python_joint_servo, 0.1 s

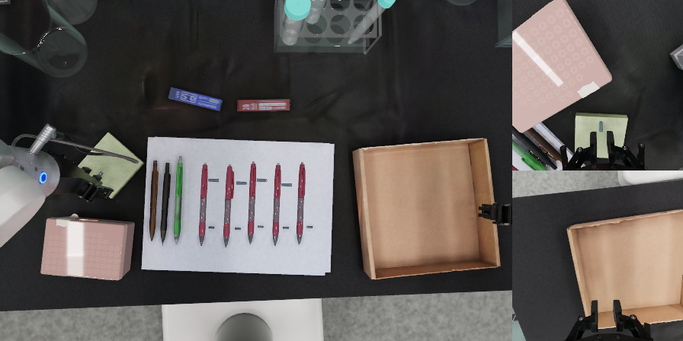R joints 107 63 -125 -91 -22 -54 54, 401 -364 113, 0 0 -100, 12 99 0, 19. L joints -98 27 130 -69 79 -58 10, 492 212 48, 0 0 -100, 64 77 1, 13. Camera 463 -31 594, 4 -2 -100, -7 -100 2
right.servo_j([1.873, 1.097, -2.182, -1.587, -0.386, -0.946, 0.949])
right.gripper.move(0.019)
left.servo_j([-1.708, 0.474, 2.273, -1.200, 1.380, -1.016, 0.182])
left.gripper.move(0.013)

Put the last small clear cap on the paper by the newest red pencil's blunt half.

right.gripper.move(0.020)
left.servo_j([-1.690, 0.461, 2.279, -1.179, 1.398, -1.001, 0.199])
